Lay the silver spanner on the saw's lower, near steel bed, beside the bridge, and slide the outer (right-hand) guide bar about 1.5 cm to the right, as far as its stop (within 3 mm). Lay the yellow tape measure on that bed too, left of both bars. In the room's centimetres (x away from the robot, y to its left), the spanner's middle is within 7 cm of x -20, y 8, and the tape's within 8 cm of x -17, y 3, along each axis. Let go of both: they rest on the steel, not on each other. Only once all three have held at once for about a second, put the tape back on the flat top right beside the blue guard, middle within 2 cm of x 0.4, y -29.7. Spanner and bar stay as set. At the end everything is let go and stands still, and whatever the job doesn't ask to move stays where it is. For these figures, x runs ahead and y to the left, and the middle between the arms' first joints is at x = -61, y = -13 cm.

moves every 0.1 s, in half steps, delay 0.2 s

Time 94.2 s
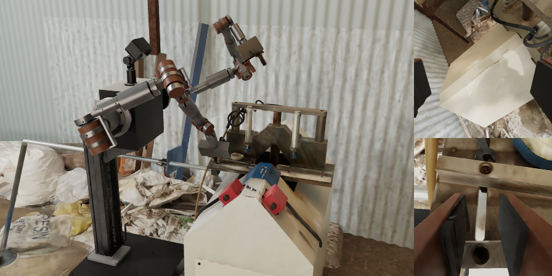C520 R516697715518577562596500473021e471585626 L570596782554581477425534444072e548599840

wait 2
R500498500
R501498502
R501490504
R500484506
R502476506
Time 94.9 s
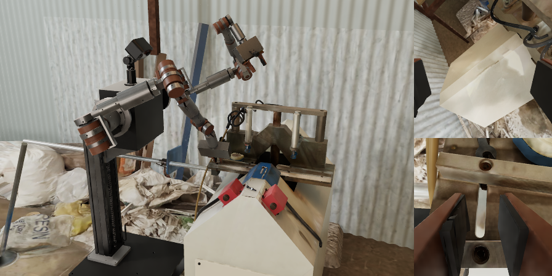C520 R515697714517577562596500473021e471584625 L570596782554581477425534444072e548599840

R501472504
R503482501
R503484501
R501482502
R501488502
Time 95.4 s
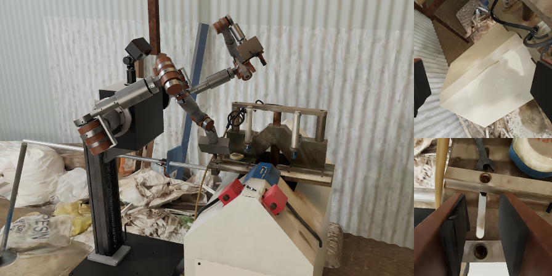C520 R515692715517577561596500473021e469581625 L570596782554581477425534444072e548599840

hold
hold
hold
R508500504508506497540
R517498507512512493540
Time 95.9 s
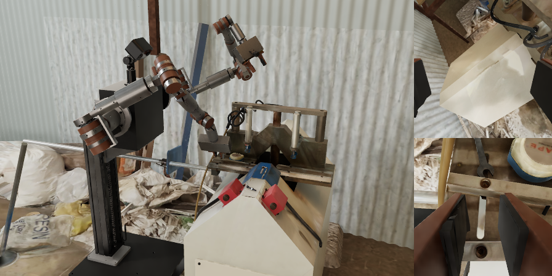C520 R516690715517577561596500473021e469580625 L570596782554581477425534444072e548599840

R522500507516514492531
R525500506520516491512
R514502503513512495500
R514502503511512494500
R522500509518516491500
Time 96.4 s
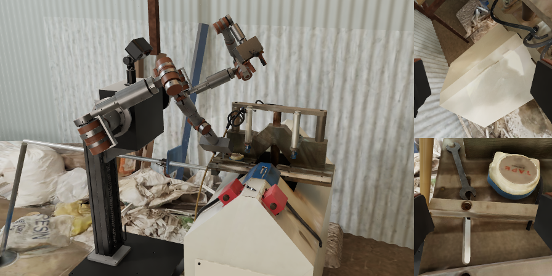C520 R521689717530566569592498462072e470582624 L570596782554581477425534444072e548599840

R513504506513510495500e513524489
R515504505512510493500
R526498508518516491500
R515502505513512495500
R513504506511510496500
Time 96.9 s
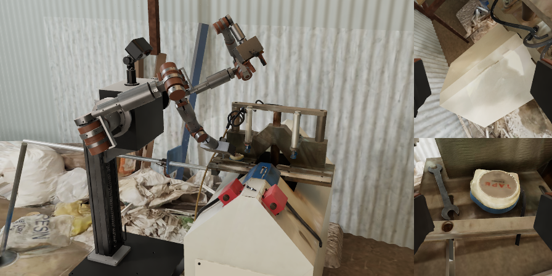C520 R527688719544553573587497450072e473588624 L570596782554581477425534444072e548599840

R520504510514512493500
R512506509509508497500e515538484
R508510510e512534485
R516510514504504499500
R510508511
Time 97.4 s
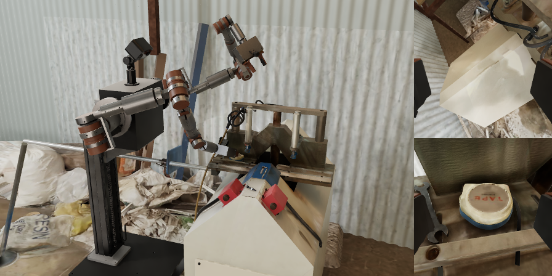C520 R531689722552543574582499442072e476596623 L570596782554581477425534444072e548599840

R506510511
R509510514
R509510514e506522498
R505506507e505520490
R505504507
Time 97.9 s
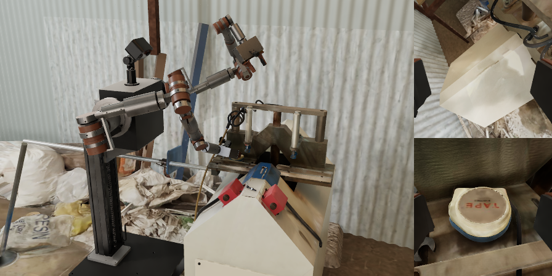C520 R534691725554542573581499441072e478601624 L570596782554581477425534444072e548599840

R508506510
R508506510
R505506509
R505504507e504516494
R505504507e504516492
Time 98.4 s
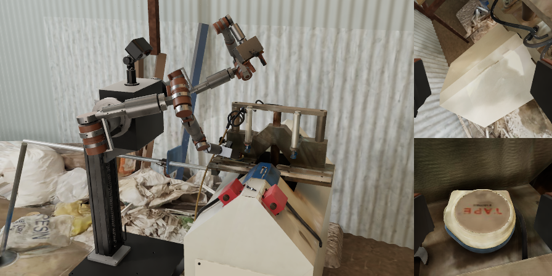C520 R536693727554542573580500441072e479604624 L570596782554581477425534444072e548599840

R505504507
R504504505
R504504505
R504504505
R504502505
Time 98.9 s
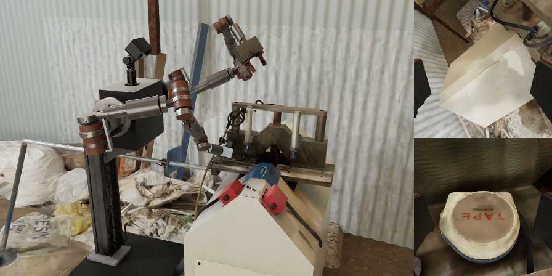C520 R537694728554542573580500441072e479607624 L570596782554581477425534444072e548599840

R504502505e504514492
R501502504e503516490
R503502501
R503504501
R503502503
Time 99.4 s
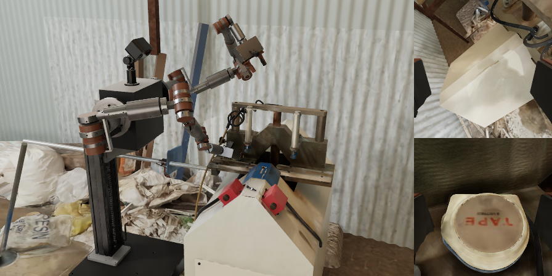C520 R537695730554542573581500441072e480609624 L570596782554581477425534444072e548599840

R501502504
R501502504
R503502503
R503502503e502512493
R501502504e503514490
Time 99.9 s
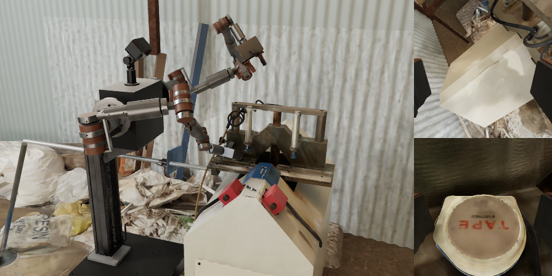C520 R539695730554542573580500441072e480610624 L570596782554581477425534444072e548599840

R503502503
R503502501
hold
hold
hold
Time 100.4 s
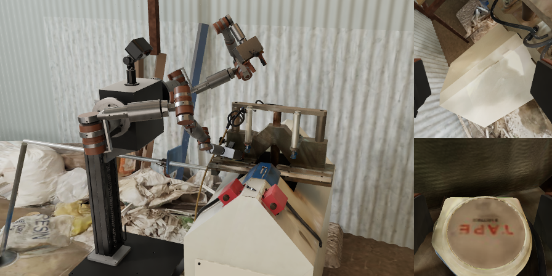C520 R539696732554542573581500441072e480612624 L570596782554581477425534444072e548599840

hold
R500500500500500500492
R500500500500500500492
R500500500500500500484
R500500500500500500484
R500500500500500500484
R500500500500500500492
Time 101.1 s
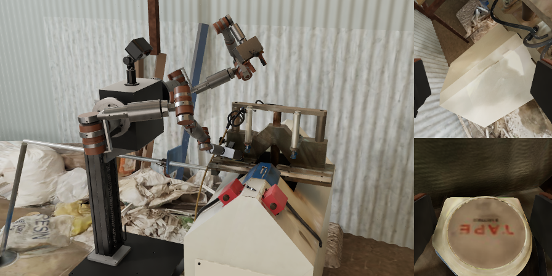C520 R539696732554542573581499441065e480612624 L570596782554581477425534444072e548599840

R500500500500500500492
R501500502500500500492
hold
R499492498
R497484497
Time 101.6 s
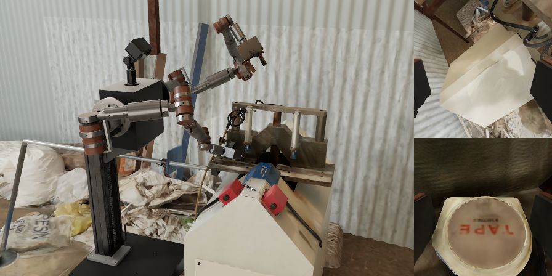C520 R539696731554542573581499441065e480612624 L570596782554581477425534444072e548599840

R493480498500496500490
R487478500500492500490
R484480497500492500490
R482480498500492500490
R489488498
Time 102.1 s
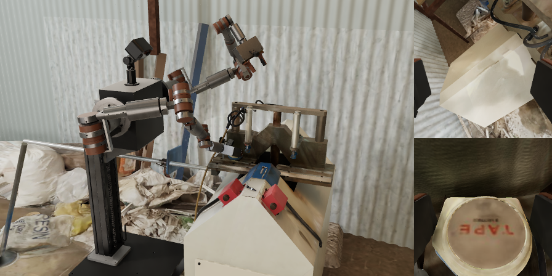C520 R536692731551542575583500444065e480609622 L570596782554581477425534444072e548599840

R489492493500496500490e500504477
R485492488e498504471
R489492481
R486498478
R492500484
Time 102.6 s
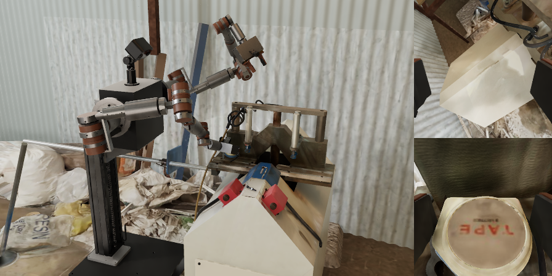C520 R532689729547542577585500448065e479608616 L570596782554581477425534444072e548599840

R493498486
R488498479
R493500486
R493498486
R488498479
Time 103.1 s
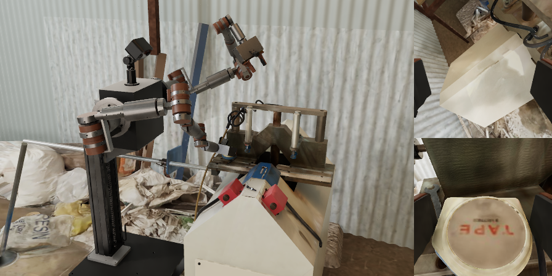C520 R529689724547543577585501448065e478607611 L570596782554581477425534444072e548599840

R492500484
R495500485
R489498483
R492498484
R493498486
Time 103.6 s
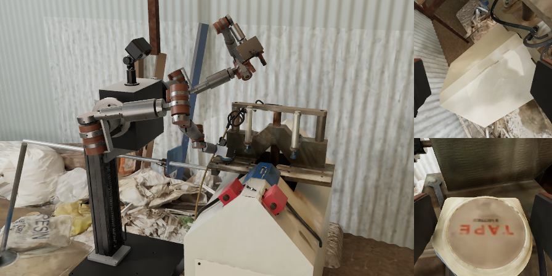C520 R526689720547543577585501448065e477607606 L570596782554581477425534444072e548599840

R493496486
R493496486
R493490486
R493482486
R494476489
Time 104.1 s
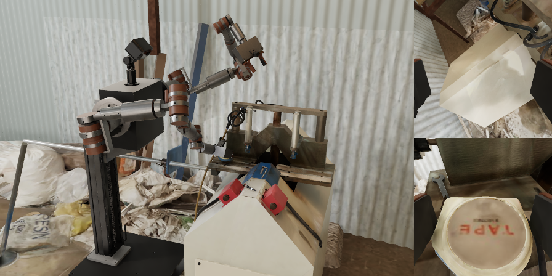C520 R524687716547542577585501448065e476605602 L570596782554581477425534444072e548599840

R495474491
R498484494
R500486494
R498484494
R499490498
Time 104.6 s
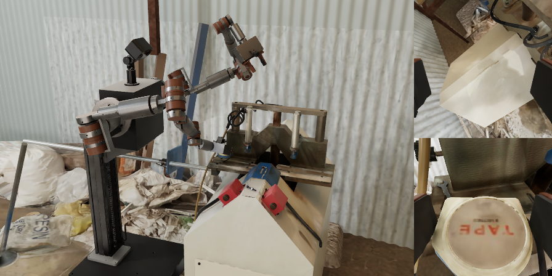C520 R523682713547542577585499448065e474600600 L570596782554581477425534444072e548599840

hold
hold
hold
R505500496e498506490
R519498482e497508480
R539494467e491506469
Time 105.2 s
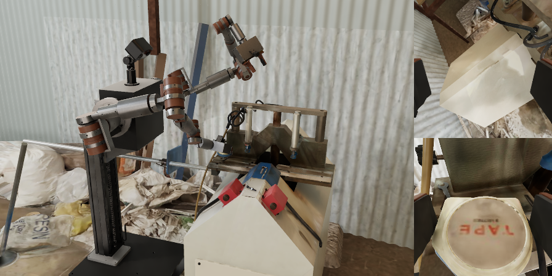C520 R523680713547542577585499448065e473599598 L570596782554581477425534444072e548599840

R556492448500498500490e488508460
R568490429e484510449
R574488410e479514442
R574486393e475514437
R573484378e471514436
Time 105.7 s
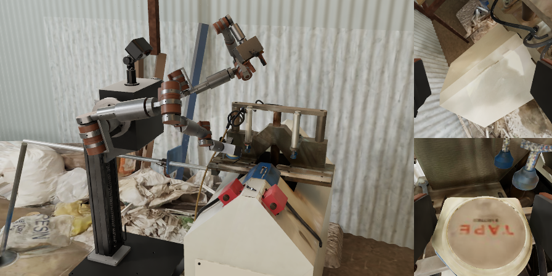C520 R535679699546543578586500450065e470601588 L570596782554581477425534444072e548599840

R565484366500500500490e466516436
R554486360e465516438
R540486358e462516441
R529486362502500499490e464516447
R519488374e467514455
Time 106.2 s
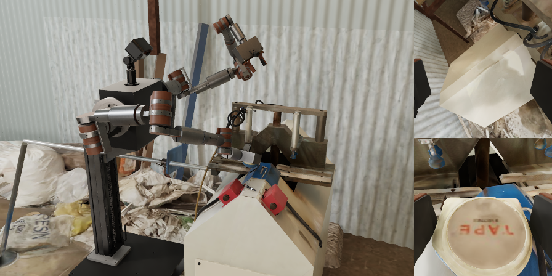C520 R551674666545543579587501450065e462605571 L570596782554581477425534444072e548599840

R511492394e470510464
R504494422501502497490e478508474
R503496454e486504484
R500498483e496502495
hold
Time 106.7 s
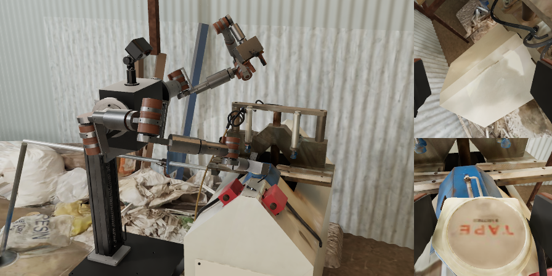C520 R555672638545541579587500451065e454608561 L570596782554581477425534444072e548599840

hold
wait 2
R500506500
R500512500
R500510500
R498508501
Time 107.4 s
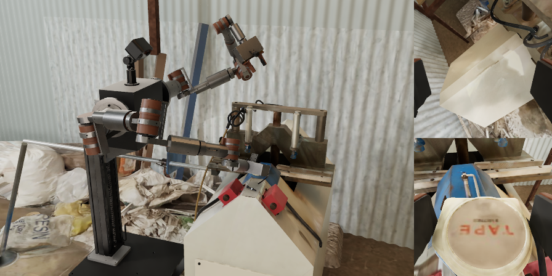C520 R555673637545541579587500450065e453609560 L570596782554581477425534444072e548599840

R500510500
R500510500
R498510501
R500508500
R500506500
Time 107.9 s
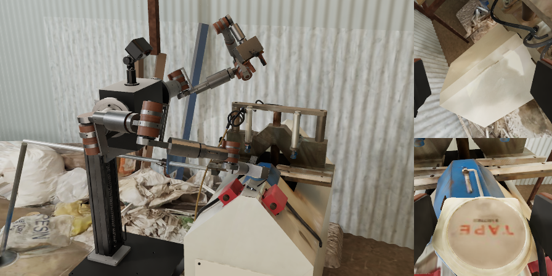C520 R554675637545541579587500451065e454611560 L570596782554581477425534444072e548599840

R500506500
R500506500
R500506500
R500506500
R500506500
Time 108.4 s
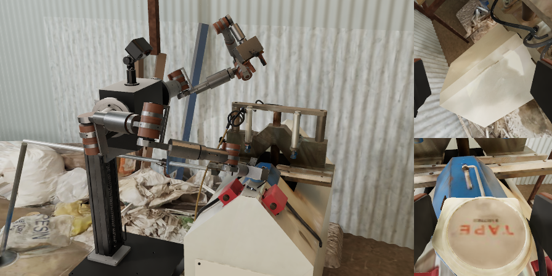C520 R554677637545541579587500451065e454612560 L570596782554581477425534444072e548599840

R500504500
R499504498
hold
R500504500
R500504500
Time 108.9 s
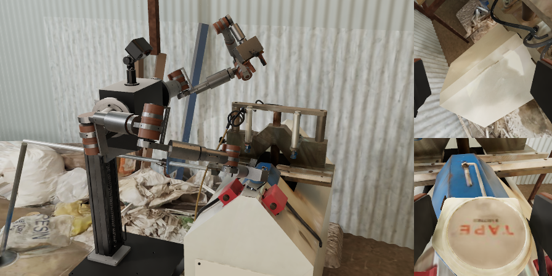C520 R554678637545541579587500451065e454613560 L570596782554581477425534444072e548599840

R500504500
R500506500
R500506500
R500504500
R500502500
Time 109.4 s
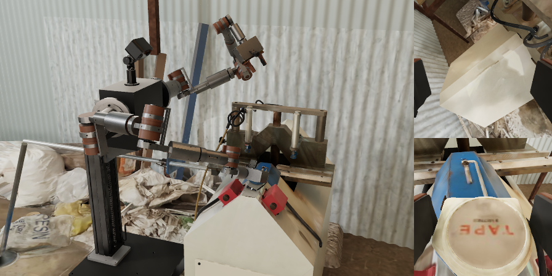C520 R554679637545541579587500451065e454613560 L570596782554581477425534444072e548599840

hold
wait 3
R500502500500500500514
R500502500500500500508
hold
hold
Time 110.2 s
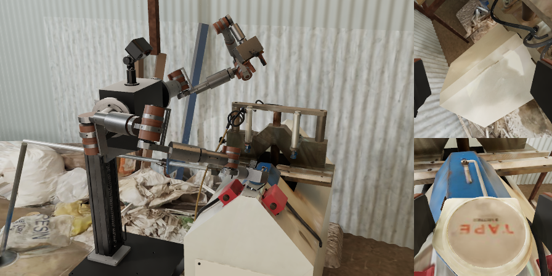C520 R554680637545541579587500451071e454614560 L570596782554581477425534444072e548599840

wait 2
R499492498
R499482496
R496476495
R495474493
R498482494
R499482496
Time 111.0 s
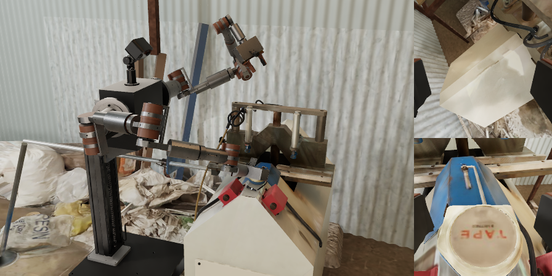C520 R554676636545541579587500450073e453612560 L570596782554581477425534444072e548599840

R498476494
R499482496
R498482494
R495476493
R499480496
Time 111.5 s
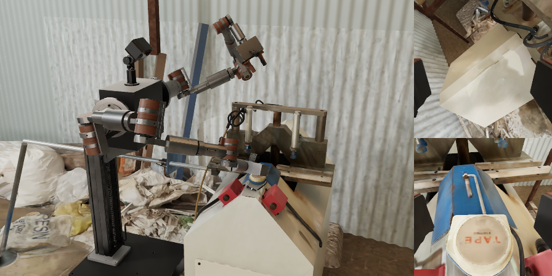C520 R553671635546541579587500450073e452608559 L570596782554581477425534444072e548599840

R499482496
R496476495
R499482496
R499486496
R498482494
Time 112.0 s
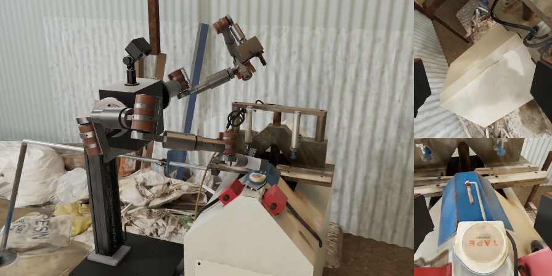C520 R553665634546541579587500450073e450605558 L570596782554581477425534444072e548599840

R499488496
hold
hold
hold
hold
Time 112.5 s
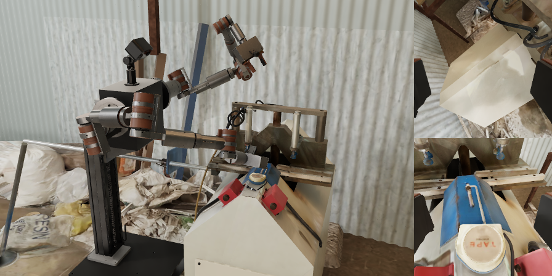C520 R552662633546541579587500450073e449603558 L570596782554581477425534444072e548599840

hold
hold
hold
hold
hold
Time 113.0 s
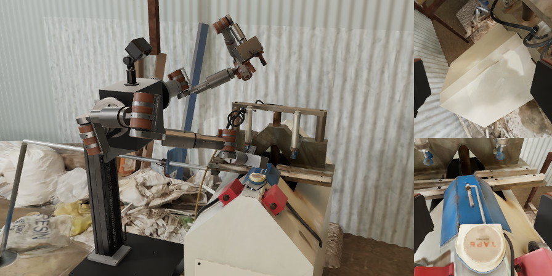C520 R552662633546541579587500450073e449603558 L570596782554581477425534444072e548599840

hold
hold
hold
hold
hold
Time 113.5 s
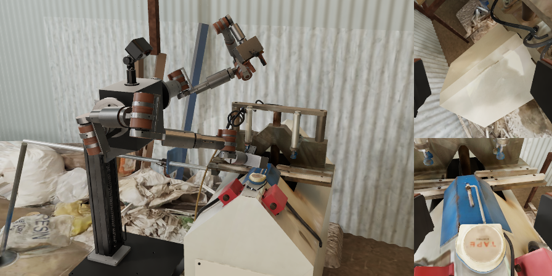C520 R552662633546541579587500450073e449603558 L570596782554581477425534444072e548599840

done
